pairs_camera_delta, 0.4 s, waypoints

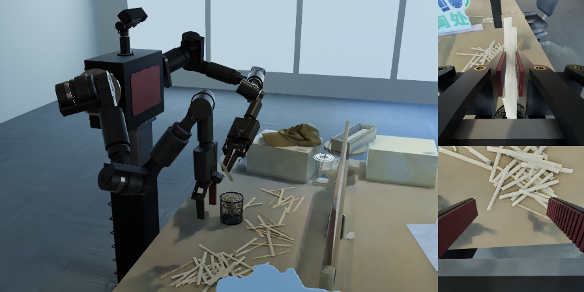R -37 203 1497, 1 93 36, -36 34 -87, 86. L 28 71 1697, -37 73 -57, -91 -14 40, 12. Camera 885, 0 -94 -34

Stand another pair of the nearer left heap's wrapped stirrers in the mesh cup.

R: position x=+0 y=+0 z=+0 | L: position x=+0 y=+20 z=+8 rotation rx=-2.0 ry=+0.0 rz=+0.8 grip=-5
